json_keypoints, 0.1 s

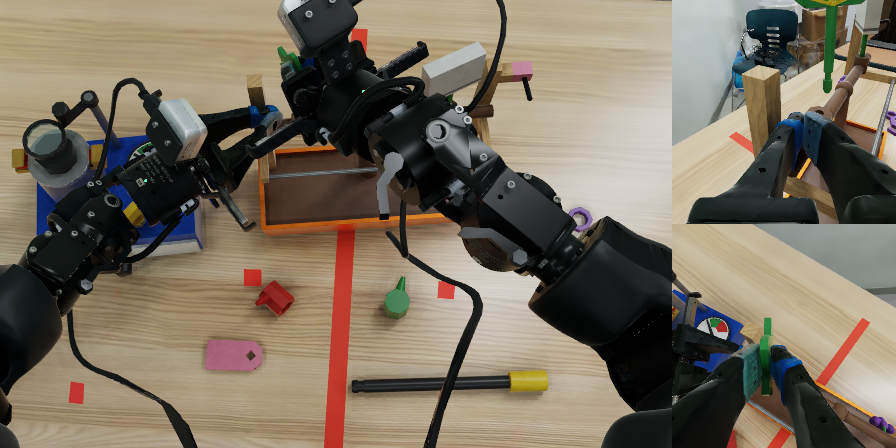R 416 41 270, 62 52 -59, 62 -78 -4, 4. L 412 66 185, 63 -78 -1, -78 -63 -1, 0. Camera 54 -15 910, 33 2 -94, 6 -100 0
{"right": {"points": [341.6, -21.4, 340.3, 408.3, 50.7, 270.4, 423.1, 32.2, 269.5]}, "left": {"points": [336.9, 159.7, 186.1, 404.4, 60.0, 184.5, 420.0, 72.5, 184.6]}}

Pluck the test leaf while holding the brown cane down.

{"right": {"points": [346.5, -39.2, 339.4, 408.2, 33.0, 265.4, 419.6, 16.9, 261.9]}, "left": {"points": [309.2, 178.0, 192.1, 368.5, 69.6, 186.6, 412.5, 110.4, 185.4]}}
